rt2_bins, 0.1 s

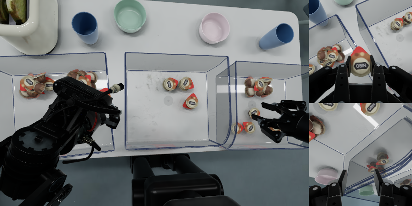R 307 -218 179, 36 36 -86, -66 75 4, 49. L 352 246 199, 39 -25 -89, -47 -88 4, 36. Camera 302 195 709, 7 -16 -98, -3 -99 16

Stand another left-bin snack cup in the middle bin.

0 124 115 116 127 127 111 110 128 106 126 126 127 113 184
